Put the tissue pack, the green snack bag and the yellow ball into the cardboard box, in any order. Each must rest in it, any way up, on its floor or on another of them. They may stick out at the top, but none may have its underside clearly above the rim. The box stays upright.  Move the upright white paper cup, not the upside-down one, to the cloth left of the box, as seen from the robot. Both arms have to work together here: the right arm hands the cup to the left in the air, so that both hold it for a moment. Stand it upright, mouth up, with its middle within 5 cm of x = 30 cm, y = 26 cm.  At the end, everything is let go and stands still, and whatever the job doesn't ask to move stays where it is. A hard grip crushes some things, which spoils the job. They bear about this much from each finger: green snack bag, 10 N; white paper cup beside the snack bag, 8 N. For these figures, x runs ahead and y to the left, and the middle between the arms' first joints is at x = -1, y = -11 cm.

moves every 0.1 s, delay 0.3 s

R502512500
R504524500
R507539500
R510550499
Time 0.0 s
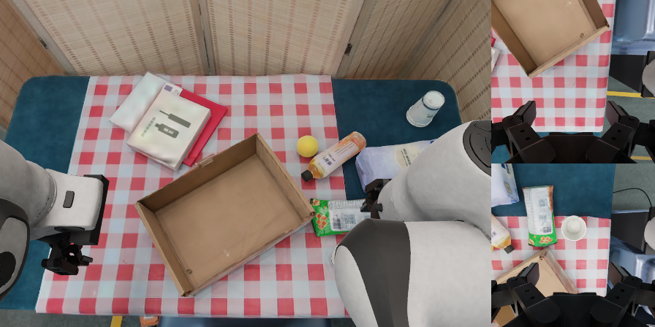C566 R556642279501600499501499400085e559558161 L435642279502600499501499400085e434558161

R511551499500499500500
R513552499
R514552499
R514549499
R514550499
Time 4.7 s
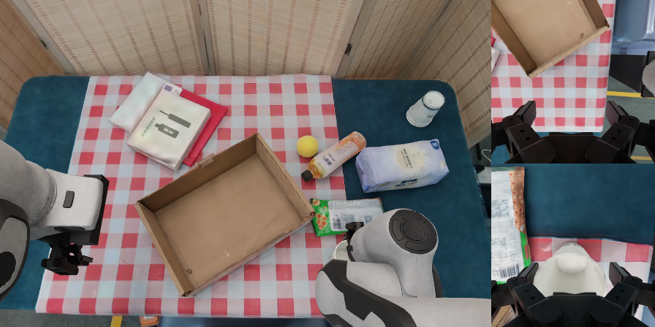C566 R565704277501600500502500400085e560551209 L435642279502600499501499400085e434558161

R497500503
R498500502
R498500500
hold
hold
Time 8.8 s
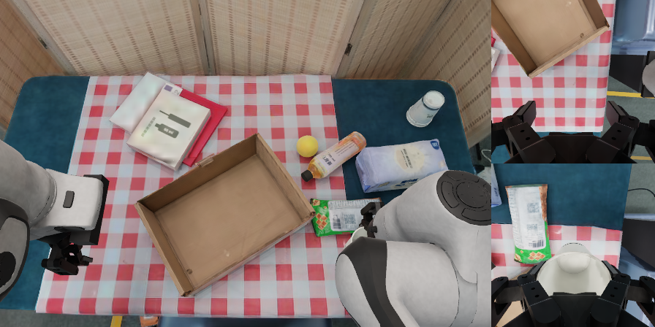C566 R564670278499600499503499400065e559553172 L435642279502600499501499400085e434558161

R502499500
hold
hold
hold
hold
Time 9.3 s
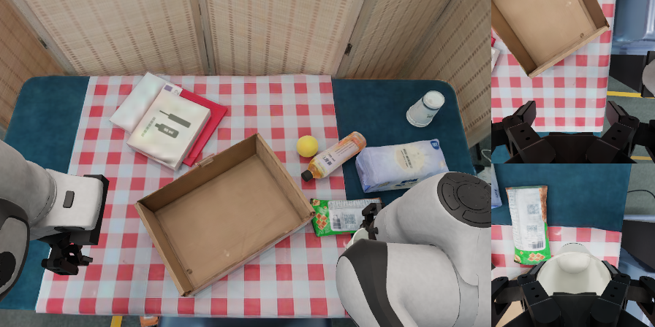C566 R564669278500600499504499400065e559554172 L435642279502600499501499400085e434558161

hold
hold
hold
R489499502 L503504500500500495500
R478498502 L505508500500500490500
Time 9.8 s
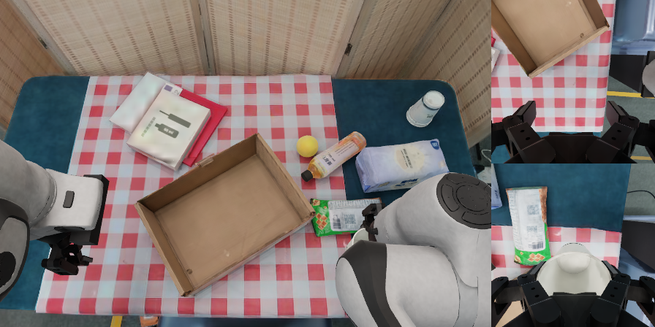C566 R564669278500600500503500400065e559554171 L435642279502600499501499400085e434558161

R464496503 L508513501500500484500
R452495503 L510518501501500480500
R452494503 L511519502501501481500
R449493503500501503500 L512520502501501481500
R448493504500501503500 L513520503501501481500
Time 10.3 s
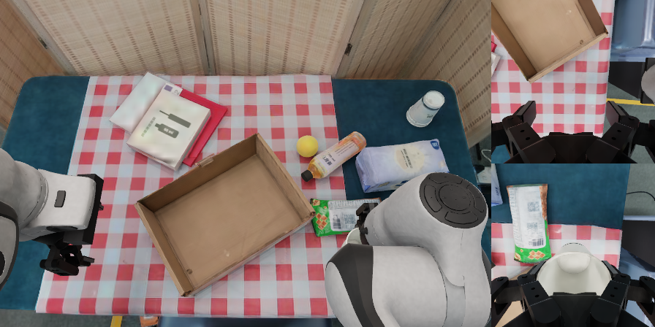C566 R558669278503600500503500400065e558554171 L437643279513599499502499400085e432558162

R451493504499501504500 L512518503501501482500
R449494504499501504500 L512519503501501481500
R446495504498501504500 L512519504501501481500
R450497504497500504500 L512518504502500482500
R447499504497500504500 L512519504502500482500
